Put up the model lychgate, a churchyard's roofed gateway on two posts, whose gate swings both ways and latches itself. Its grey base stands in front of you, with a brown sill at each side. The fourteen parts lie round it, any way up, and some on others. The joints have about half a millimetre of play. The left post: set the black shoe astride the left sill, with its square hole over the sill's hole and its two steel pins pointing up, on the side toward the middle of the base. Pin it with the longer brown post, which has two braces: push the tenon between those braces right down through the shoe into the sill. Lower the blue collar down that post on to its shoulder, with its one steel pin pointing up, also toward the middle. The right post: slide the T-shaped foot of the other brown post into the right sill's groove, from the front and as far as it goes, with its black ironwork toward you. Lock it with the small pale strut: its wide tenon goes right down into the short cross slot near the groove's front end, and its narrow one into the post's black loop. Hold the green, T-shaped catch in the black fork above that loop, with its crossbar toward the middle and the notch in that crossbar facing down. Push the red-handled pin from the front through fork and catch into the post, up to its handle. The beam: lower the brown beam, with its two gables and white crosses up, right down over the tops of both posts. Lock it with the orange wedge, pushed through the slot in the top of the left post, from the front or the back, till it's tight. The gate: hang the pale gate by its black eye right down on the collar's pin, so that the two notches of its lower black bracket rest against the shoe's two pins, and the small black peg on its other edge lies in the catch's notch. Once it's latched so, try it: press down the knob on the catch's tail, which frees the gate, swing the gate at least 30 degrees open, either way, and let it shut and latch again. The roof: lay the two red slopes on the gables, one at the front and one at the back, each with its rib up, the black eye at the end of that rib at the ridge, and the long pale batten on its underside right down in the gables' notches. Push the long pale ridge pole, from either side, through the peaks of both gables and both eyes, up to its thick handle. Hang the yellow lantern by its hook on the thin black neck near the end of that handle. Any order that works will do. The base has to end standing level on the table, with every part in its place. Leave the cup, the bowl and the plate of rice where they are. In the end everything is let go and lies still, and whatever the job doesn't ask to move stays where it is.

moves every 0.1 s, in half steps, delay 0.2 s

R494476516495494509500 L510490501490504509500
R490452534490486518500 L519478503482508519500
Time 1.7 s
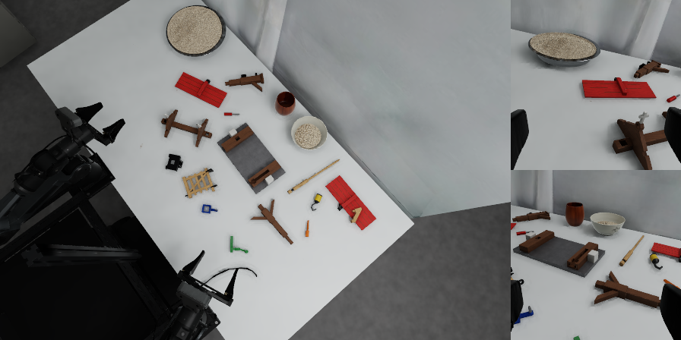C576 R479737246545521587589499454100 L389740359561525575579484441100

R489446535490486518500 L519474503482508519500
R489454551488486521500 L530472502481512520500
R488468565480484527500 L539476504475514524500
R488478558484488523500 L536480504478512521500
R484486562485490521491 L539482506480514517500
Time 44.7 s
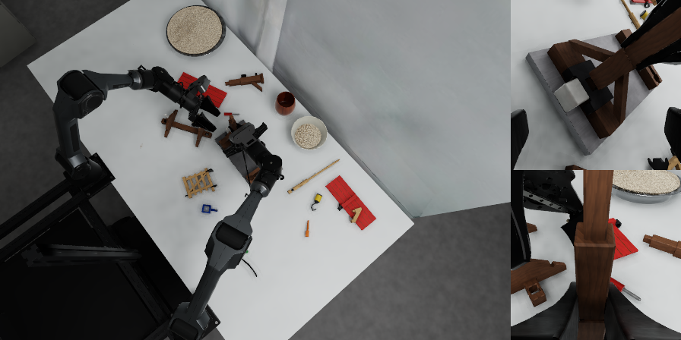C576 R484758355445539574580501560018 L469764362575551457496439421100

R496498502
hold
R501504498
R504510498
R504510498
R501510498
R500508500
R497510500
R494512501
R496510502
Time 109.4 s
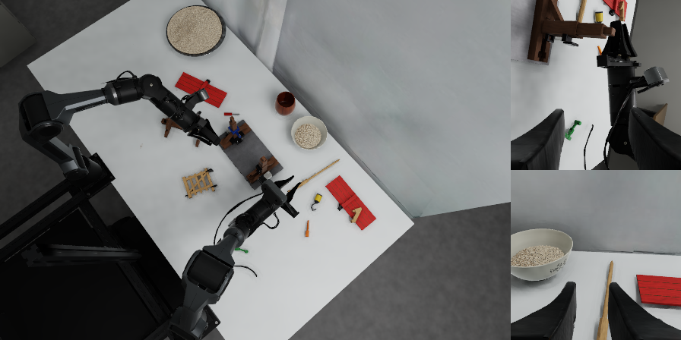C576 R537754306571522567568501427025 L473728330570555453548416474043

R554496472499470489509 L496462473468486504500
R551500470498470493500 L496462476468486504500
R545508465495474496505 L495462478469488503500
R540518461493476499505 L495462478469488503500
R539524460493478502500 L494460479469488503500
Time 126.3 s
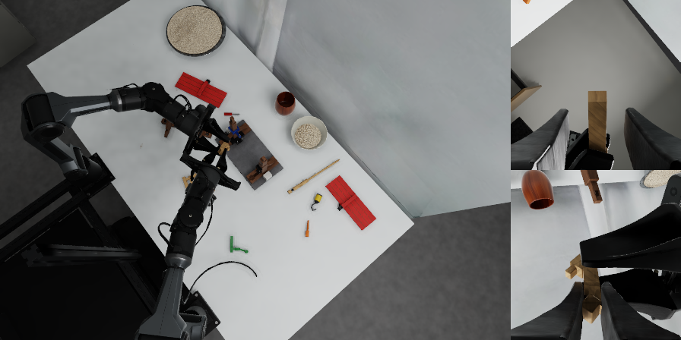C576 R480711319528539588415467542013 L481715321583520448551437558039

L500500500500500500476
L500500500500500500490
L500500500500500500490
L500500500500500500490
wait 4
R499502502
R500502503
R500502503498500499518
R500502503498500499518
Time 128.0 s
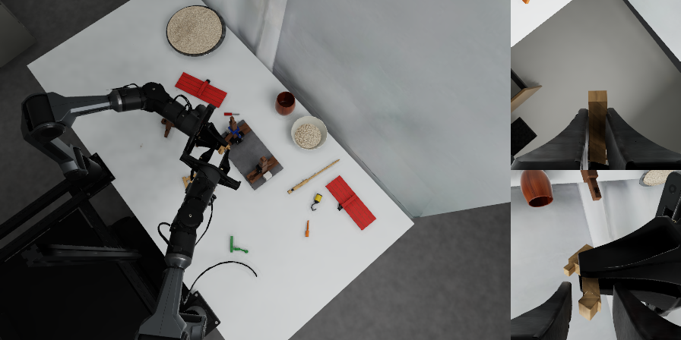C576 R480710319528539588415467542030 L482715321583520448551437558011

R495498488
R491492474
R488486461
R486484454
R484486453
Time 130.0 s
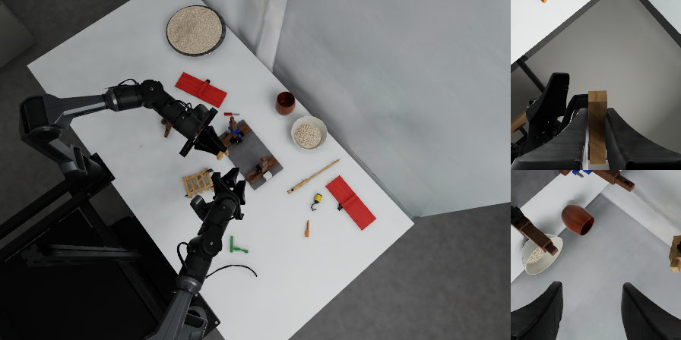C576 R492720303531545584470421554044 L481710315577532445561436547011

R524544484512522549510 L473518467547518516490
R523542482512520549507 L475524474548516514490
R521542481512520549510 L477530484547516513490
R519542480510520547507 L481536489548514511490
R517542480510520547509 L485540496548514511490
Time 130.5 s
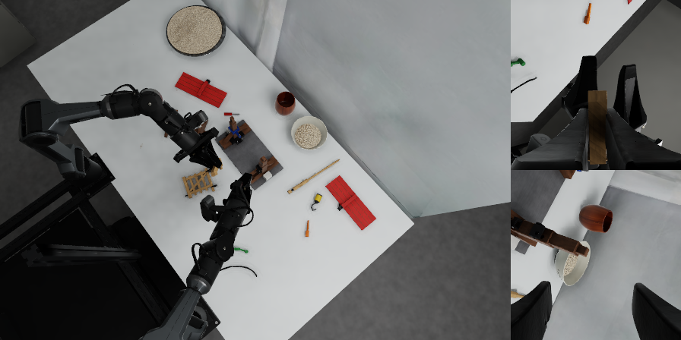C576 R498728299530548582505413549060 L477715307564557449573435519011

R515542479512520549507 L489544501549514513490
R514542477512520549510 L494548508549514513490
R512540476510520547507 L495550512551514511490
R511540478510522547510 L500548516550512508490
R509540476510522547507 L503546518550512508490
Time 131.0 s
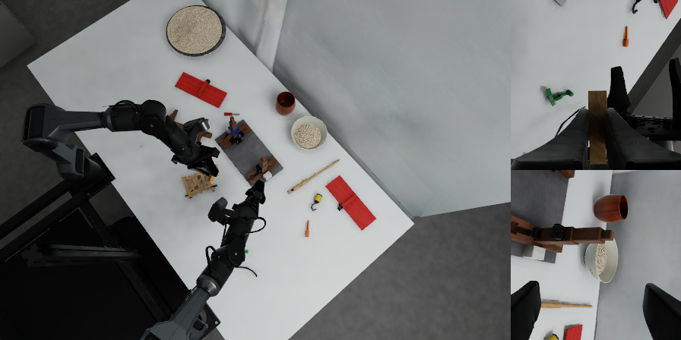C576 R503735295528551581540417539076 L474723305553576463579440490011

R508538475512522549510 L508544522550512505490
R508536475512522549507 L511542525550512505490
R506536474512522549510 L514540527550512505490
R503536474510520547507 L519536527551512504490
R503534474510520547506 L524536528553512502490
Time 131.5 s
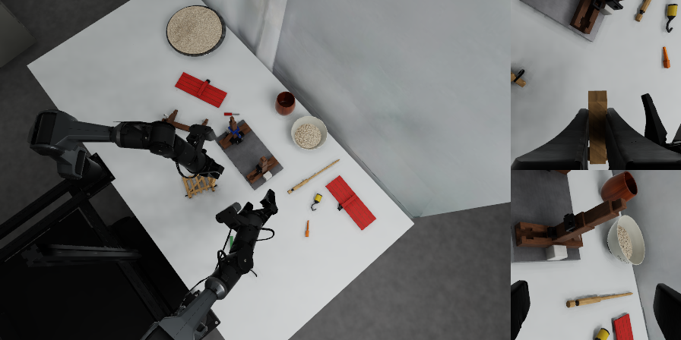C576 R507742291526554580569431524092 L474734307545588486580453463011

R500534474512522549500 L527534527551512501490
R499532473512522549500 L532534527551512498490
R498532475512522549500 L538532526551514498490
R498530475512522549500 L549534522552514494490
R496530473512522549500 L556534520549516491490
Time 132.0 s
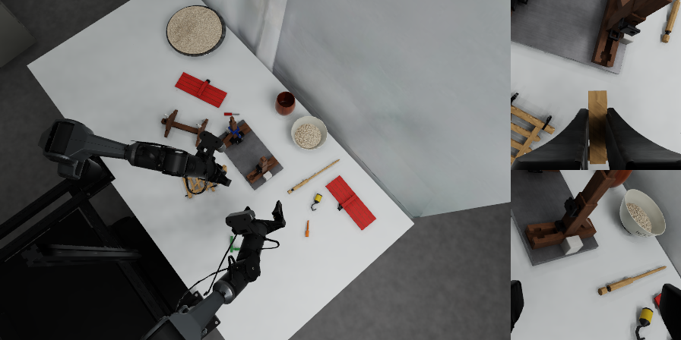C576 R510748285523555580589455506099 L478744311541590512577472443011

R495528475511520546500 L564540517549516488490
R494526476510520545500 L569544514546516489490
R491518482509514533500 L556530508533514488490
R490516484507512532500 L555532506527512489490
R490518481509512533500 L557538506524512486490
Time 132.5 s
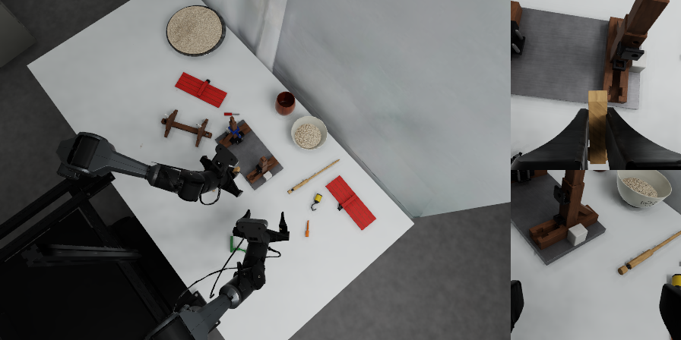C576 R511753281520556580598483488099 L487755314545582535570493429011

R488518483509512533500 L553538505523512488490
R490518481509514536500 L550542503517512488490
R488516483509514536500 L546538502515510489490
R488516483507514532500 L541530500512508489490
R487516481509516536500 L528512500508506491490
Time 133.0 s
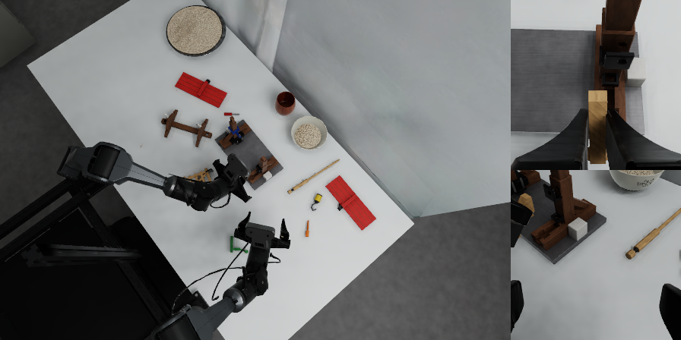C576 R512755277517556581597503477099 L496767315550575543565501424011

R487518479511518540500 L518496500504504493490
R486518476511520546500 L514484499502504494490
R485516477513520547500 L511484499502504494490
R486512483510514535500 L511484499502504494490
R486510486508512530500 L511484499502504494490
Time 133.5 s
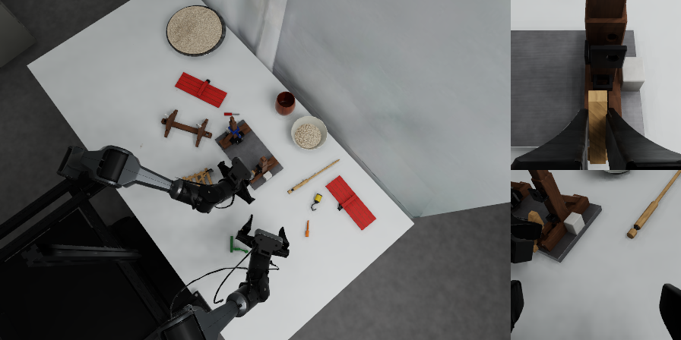C576 R512758273515555582589528465099 L498771315552573544563502423011

R486510486508512530500 L508486499
R486510486508512530500 L506490499
R483510486510512535500 L503492500
R483508483510514535500 L503492500
R482508485510512532500 L500494500
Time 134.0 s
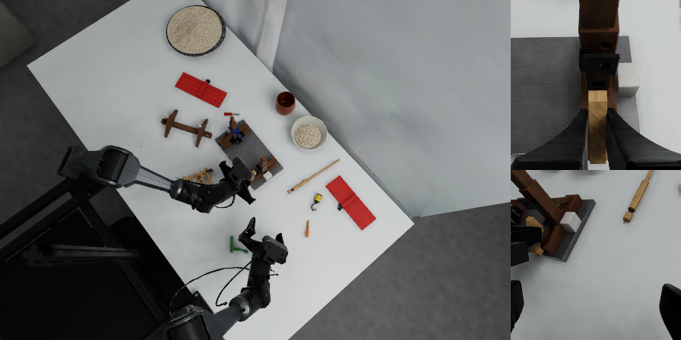C576 R512760271514553583577548457099 L500770315554571544562502421011

R482506490508508522500 L500494500
R485504496505502512500 L500496500
R487502497504500508500
R488500498503500505500
R488500498
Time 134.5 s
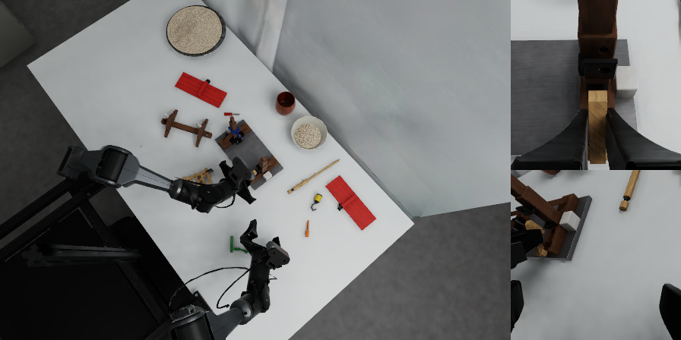C576 R511761269513552584566559454099 L500770315555571544562501421011

R487500500
R490500499
R493500499
hold
hold
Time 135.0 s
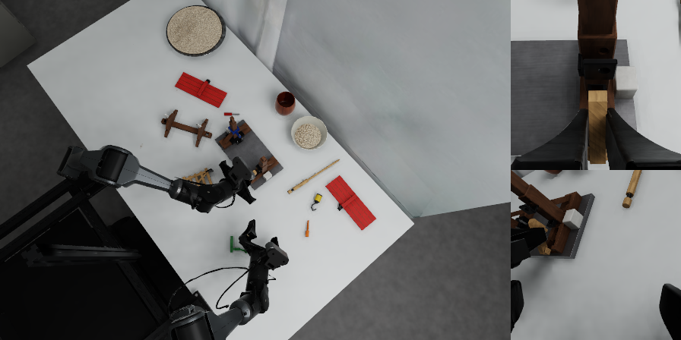C576 R509761269512551585565561454099 L500770315555571544562501421011

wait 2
L502500501
L505498504499500502490
L508498506
L512498510
L514500514
L514504517
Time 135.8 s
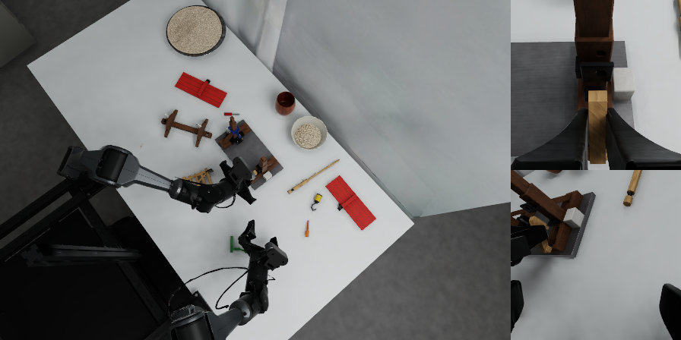C576 R509761268511551585565561455099 L501769315556571544561500421011

L513510519
L515514520
L512514523
L509512523
L506510524
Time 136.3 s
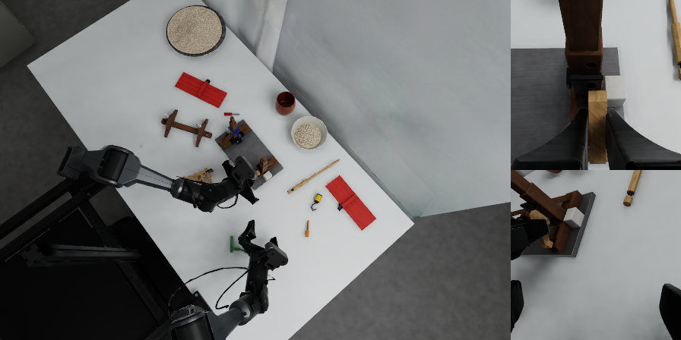C576 R509761268511551585565561455099 L503768315556571542561499421011

L506510524
L506510524
L506510524
L505510522
L501508521
L499506517
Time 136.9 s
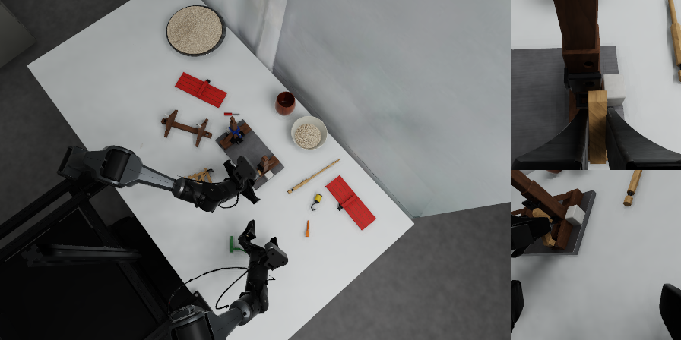C576 R509761268511551585565561455099 L504768315556571542560500420011

L497506513
L498502506
L497498485
L498498475
L498498477
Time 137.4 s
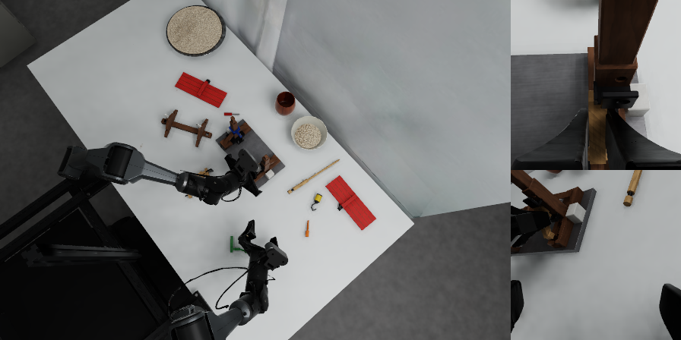C576 R509761268511551585565561455099 L504769321554571544563500422011

L498498480
L498498490
hold
hold
hold
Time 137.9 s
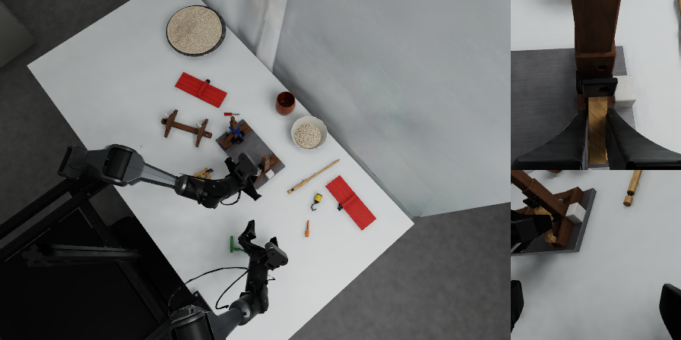C576 R509761268511551585565561455099 L504769318555571543561500421011

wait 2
L503498503500498500490
L507498504500496500490
L512496505500494500490
L513500506499492502490
L510500503
L506500502
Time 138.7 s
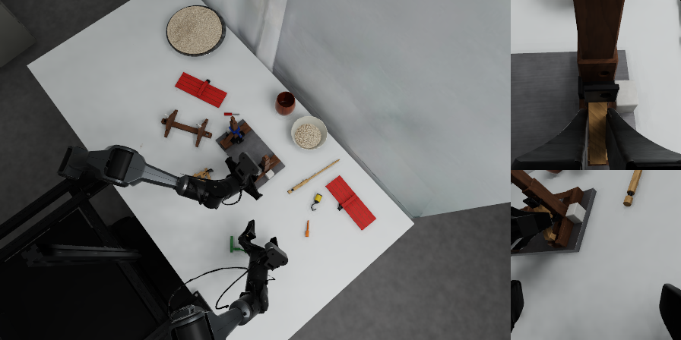C576 R509761268511551585565561455099 L505769318554571545563501423011

L504500501
L504500501
L504500501
L504500501
hold
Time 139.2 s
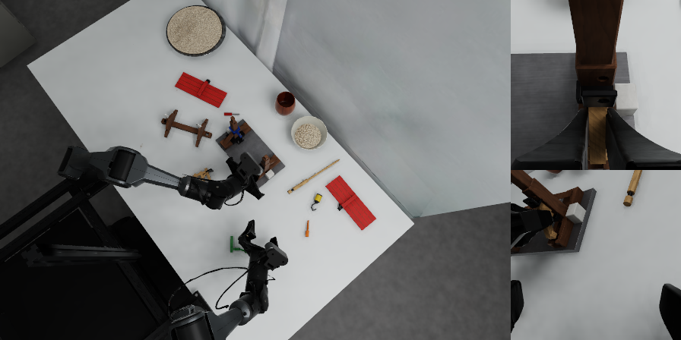C576 R509761268511551585565561455099 L506769319553571546565501424011

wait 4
L499502502
L499504502503498500490
L497504500
L497504503
L497502503
L497504503
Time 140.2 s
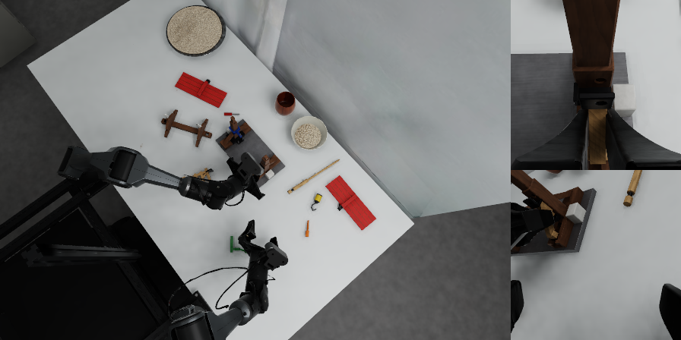C576 R509761268511551585565561455099 L506769318553572546565501424011

L497504503
L497504503
hold
hold
hold
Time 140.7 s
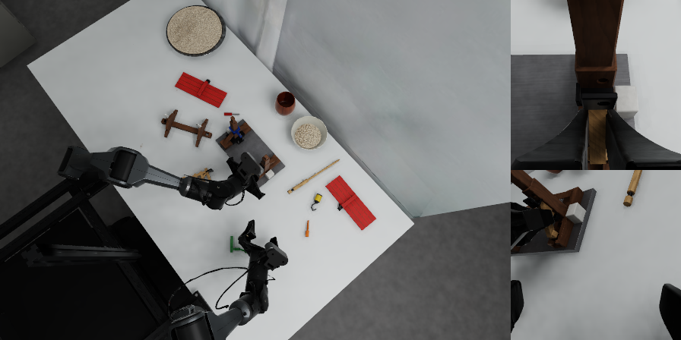C576 R509761268511551585565561455099 L506769319553571547565501424011

L497506500
L497510500
L497512500
L500514500
L501512498
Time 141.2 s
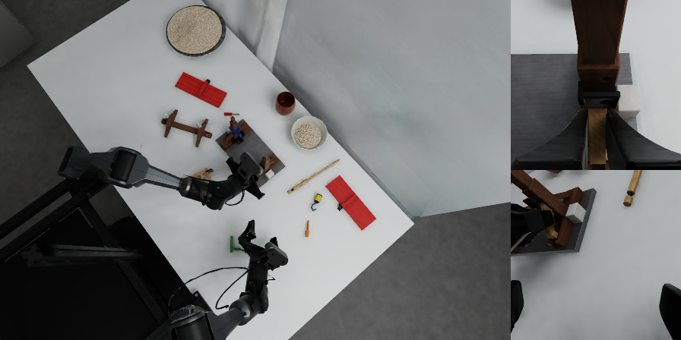C576 R509761268511551585565561455099 L506769319553571547566502425011

L501510498
L500510497
L500510497
L500510497
L501510498
L500510500
L498510499
L497510500
L497510500
L498508499
L498508499
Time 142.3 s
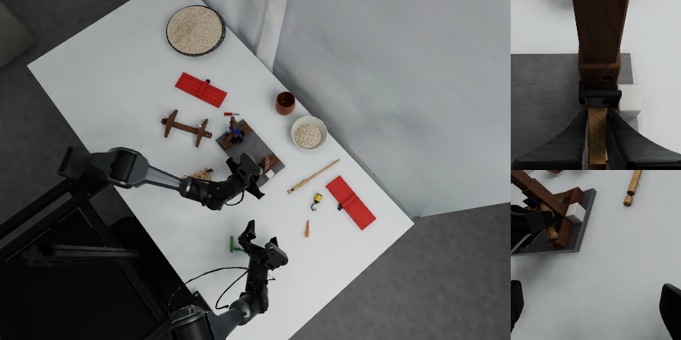C576 R509761268511551585565561455099 L506770319553570548566502425011

L498508499
L498508499
L498506499
L498506499
L500506500
L500492500
L500492500
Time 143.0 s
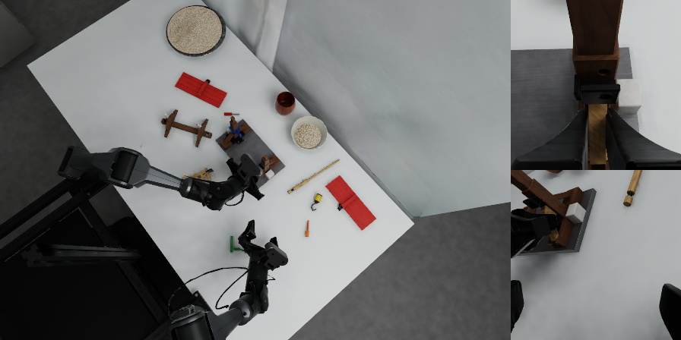C576 R509761268511551585565561455099 L506772319553571547565502424011

L500494500
L500494500
L499496502
L500498503
L500500503
L499504502
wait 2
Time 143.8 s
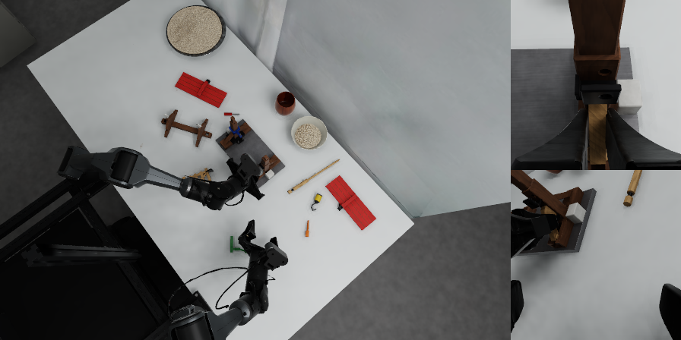C576 R509761268511551585565561455099 L506772319553571547565502424011

hold
hold
R501494506493500489500 L502500501
R500486513487502479500 L503498503
R520474507484512469500 L503498503500502500517
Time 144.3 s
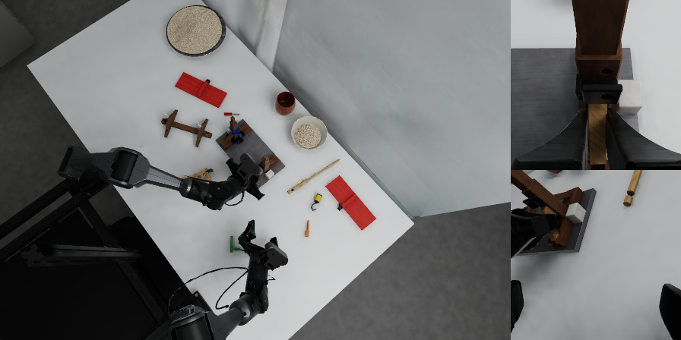C576 R509761268512551585565561454099 L506772319553571547566501425011

R541466498487518463500 L503498503500502500517
R558458486491524461500 L499490494500502500513
R565454478492528462500 L497476487
R566450471493530465500 L489456478
R564448467493530465500 L479440472
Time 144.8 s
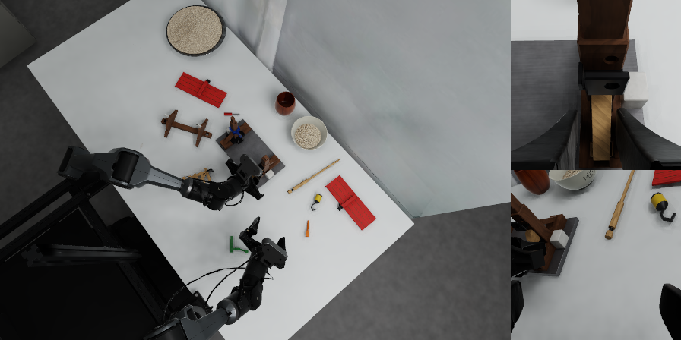C576 R516753269532552579572541444099 L505774319551572547566502425027

R545464475494520476500 L483438473499502494500
R540462471492520478500 L484442450499510492500
R544456463492524478500 L481448432499516494500
R540458468493522481500 L486454436499516494500
R538456464494522482500 L489458426498522493516
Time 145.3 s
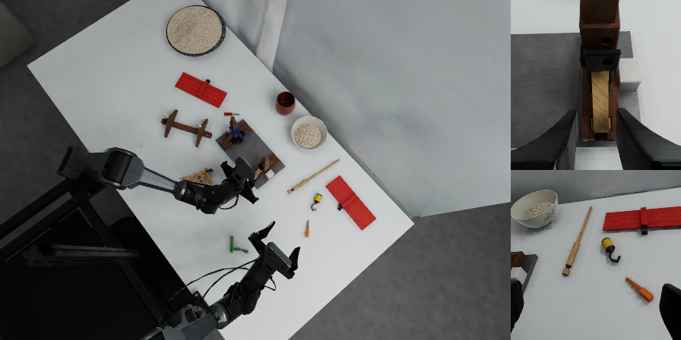C576 R526745262555546570567525430099 L500770315551573546564503424027

R536452457491524482500 L487462419498526493516
R534452456491524482500 L488464420498526493509
R531450447492526485500 L488466412499530492518
R524448440492528488500 L487468409499532492517
R519450440491526490500 L486468413496532492509
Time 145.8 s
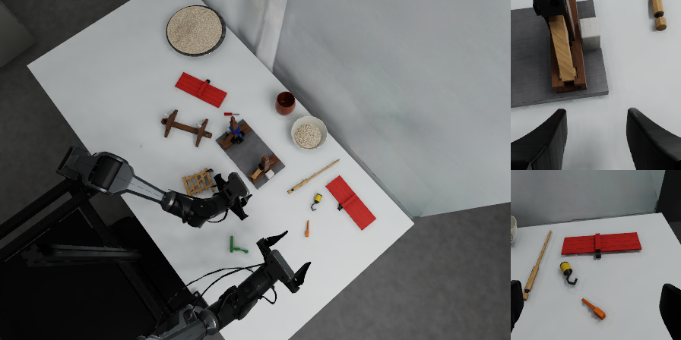C576 R533736253572541557557513419099 L494770301555574539554505416046

R505448441492522494500 L483472411496532492519
R492448444493516496500 L482474409496534492518
R486450452496512499500 L482476412498532493509
R474452468494502498500 L480480411495532493505
R466454482491492495500 L476482410495534493500
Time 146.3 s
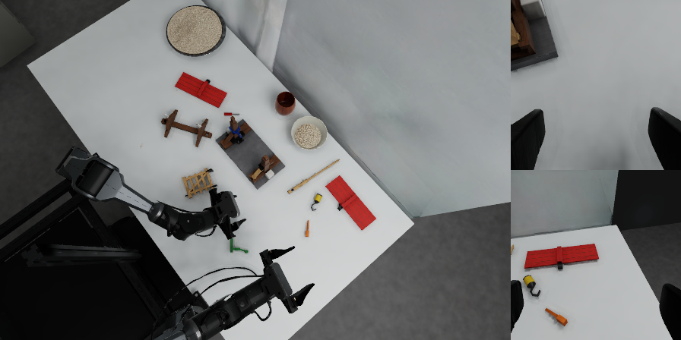C576 R534726241582539542544505410099 L489771286560575527537504407076

R464460491491488495500 L478480420495532493500
R477474496495490496500 L479482422495530493500
R492484501498492499500 L484482429494526495500
R500490503 L487482434494524495500
R502490501 L491480445495520493500
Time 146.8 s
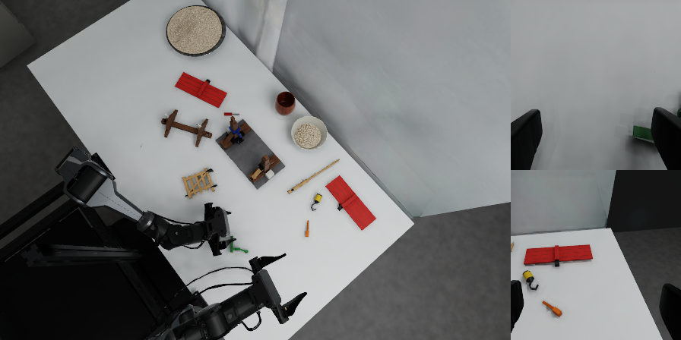C576 R528719237582539542546500411099 L482775272563576515519504402080

R503490503 L494482454497518495500
R503490503 L498482459497516495500
R502492501 L501482462497516495500
R502496501 L501486464497514495500
L501488467499514494500
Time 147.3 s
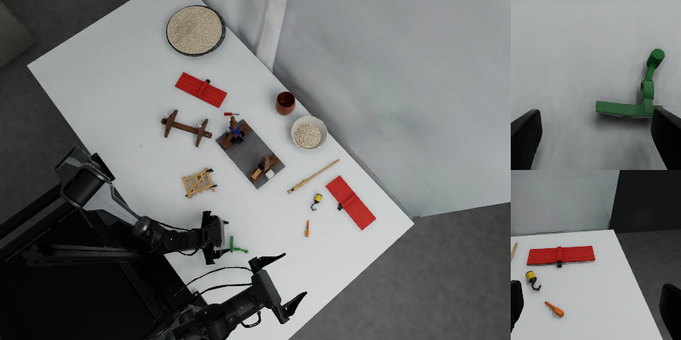C576 R528718238581538544547500412099 L480777265563577508510502401080

L500490469499514494500
L500492469498514496500
L502490473498510496500
L504486477498508496500
L504484480498508496500
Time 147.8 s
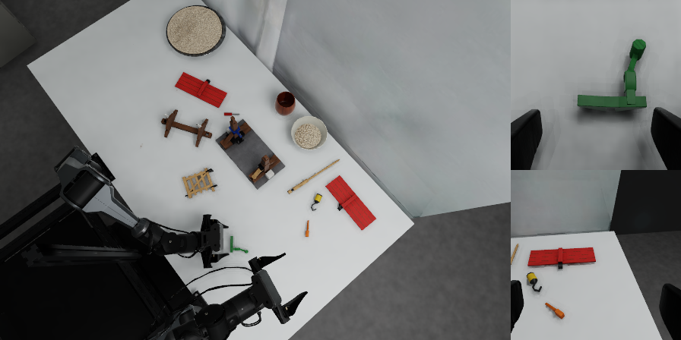C576 R528718238581538544548500412099 L479778261564577504505501400080

L505480481498506496500
L505480481498506496500
L506480484498506496500
L506480484498506496500
L505484488
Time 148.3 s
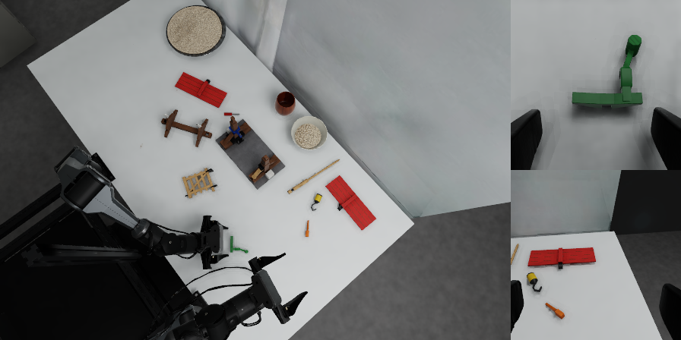C576 R528718238581538544548500412099 L479779260564577503503502400080

L504486493
L503488497
L501490498
L501492498
L501496498
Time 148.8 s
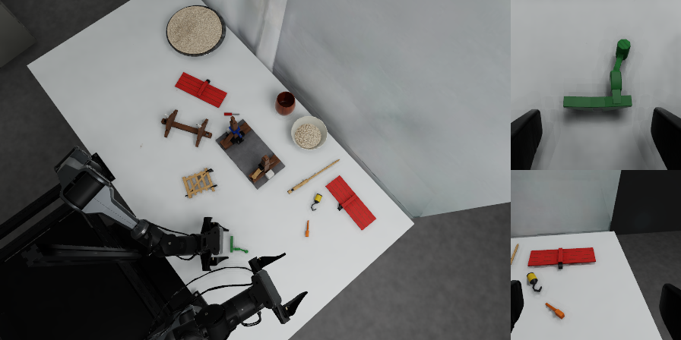C576 R528718238581538544548500412099 L479778259564577502501501400080

hold
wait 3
L509508502
L514516502
L516518503
L515528507500498503500
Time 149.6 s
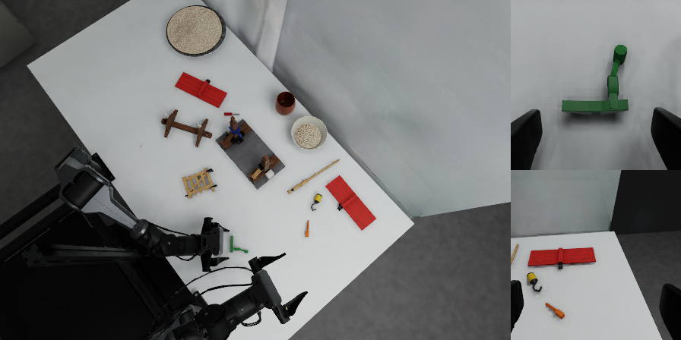C576 R528718238581538544548500412099 L480776258565576501501500400080

L512530510
L515530513
L515530513
L511526512
L510526513
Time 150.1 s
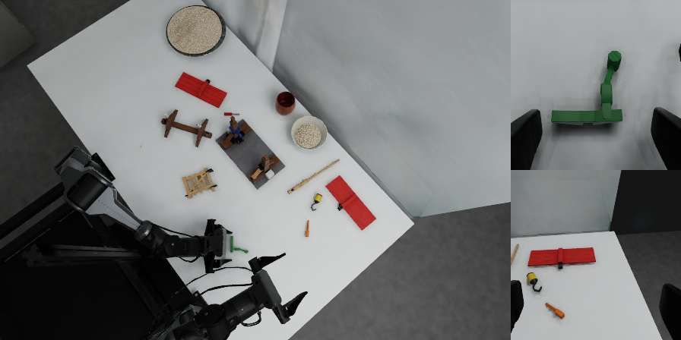C576 R528718238581538544548500412099 L482778257565576500501499400080

L511526512
L508522512
L505520512
L505516512
L505518512
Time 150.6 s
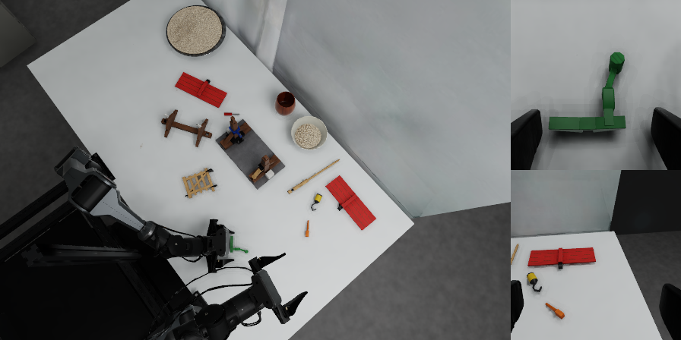C576 R528718238581538544548500412099 L483780257565576500501499400080

L504518511
L503518513
L502514510
L502508507
L500504503
hold
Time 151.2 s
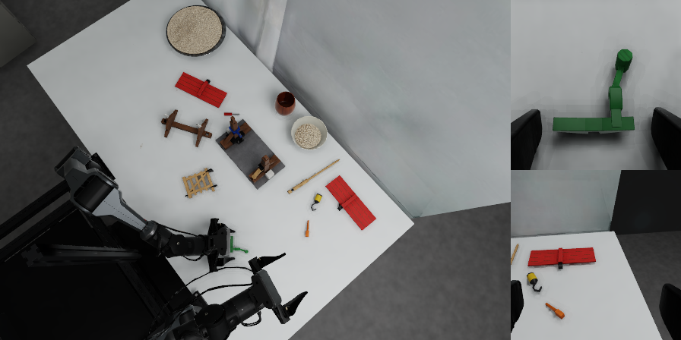C576 R528718238581538544548500412099 L484782258564576501501500400080

hold
hold
L500500500500500500460
L500500500500500500460
L500500500500500500460
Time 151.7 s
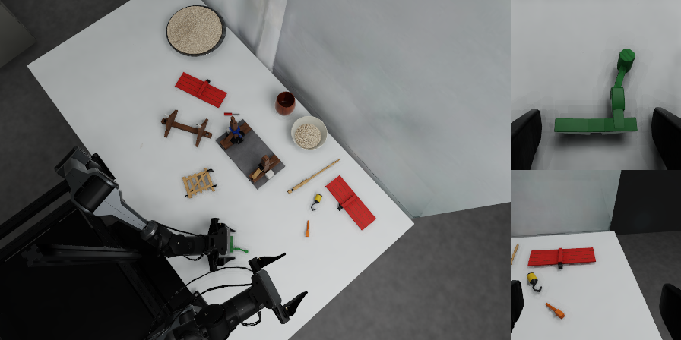C576 R528718238581538544548500412099 L484782259564576501501500400073

L500500500500500500460
L500500500500500500460
L500500500500500500460
hold
hold
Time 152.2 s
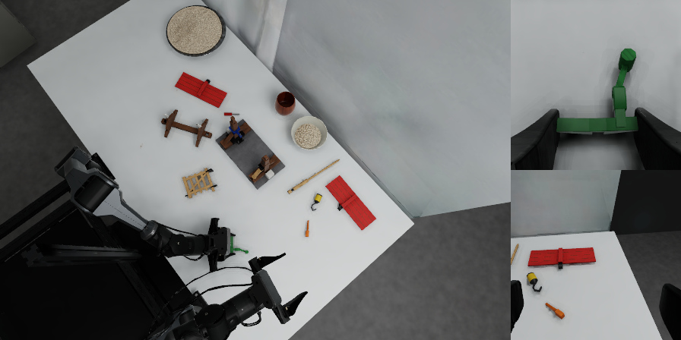C576 R528718238581538544548500412099 L484782259564576501501500400053

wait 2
R490488518495486503500 L500490500
R481478539488472508500 L500480500
R471484554481462510500 L500460500
R464496559480460512500 L500438500
R461514556477460512486 L497428526496506499490
R459522552475460511486 L493426552494514501490
R468518538481470507493 L492448553496514502490
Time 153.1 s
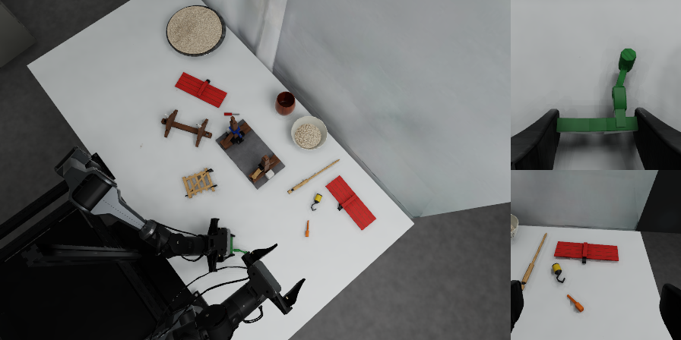C576 R523714246570546555564496423096 L484778258564577500499500400053

R469518534484472507487 L485470558494518501490
R469522534484472507488 L476484563493520499490
R468520533485472506494 L473488561491522498490
R465522533485472506487 L468486564488522495490
R462524533483470504487 L460484563486522491490
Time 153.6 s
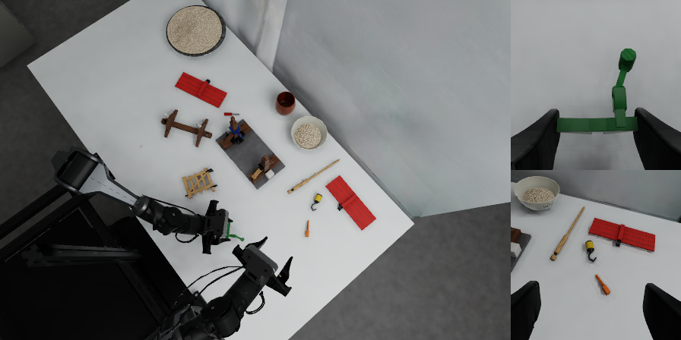C576 R517719254553558562579493439074 L481771271562578490488498401053

R464524530485472506494 L460484555486520491490
R462526531483468504487 L452478548485520487490
R456528531482466506488 L444470545484520484490
R461524528486470504494 L452470533487516484490
R456528528485468506487 L460454516487512481490
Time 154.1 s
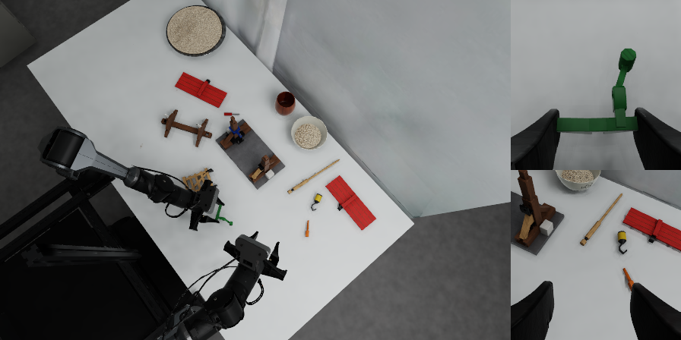C576 R510723260538566565590491457053 L472770284562574475474490404053

R449534530482464506488 L465438505488510480490
R439540533481458507492 L477446496490506484490
R436542530481456507500 L488466495493504489490
R434544526481454507500 L496484499497502495490
R433544525481454507500 L497490500
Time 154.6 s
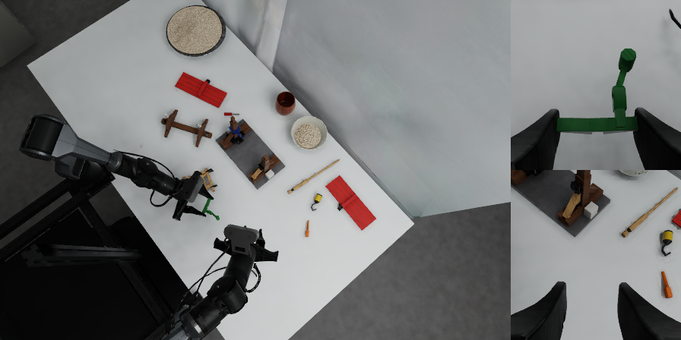C576 R500730267518575564598492481037 L465763287567566465465486407053

R430544522484454507500 L498490499
R429546519485454508500 L498490499
R433546515486456507500 L498492499
R439544511488462508500 L500494500
R447540508489470507500
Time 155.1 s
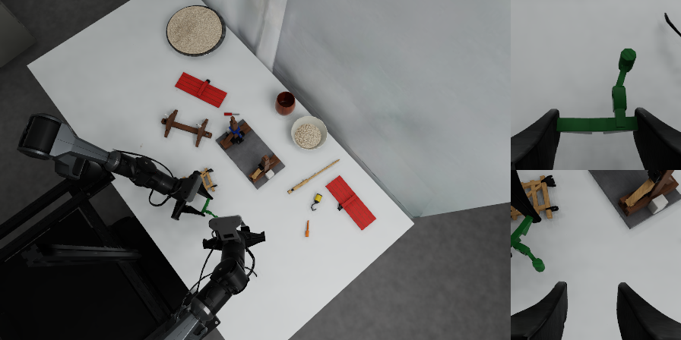C576 R487739271495583556599497514036 L464762287567564464464486408053

R462530502492480506500
R469528500493484505500
R471528497495486506500
R471528497495488506500
R474526497495488506500
